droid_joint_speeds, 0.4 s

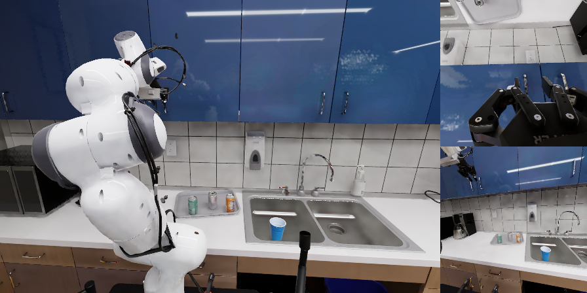R joints -8 -33 21 -111 -1 127 13, 508 149 672, 74 -2 -67, 2 100 0, 46. Camera -454 -185 736, 96 5 -27, 5 -100 0

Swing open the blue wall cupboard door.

[-0.01, 0.00, 0.00, 0.00, 0.01, 0.00, -0.01, 0.48]
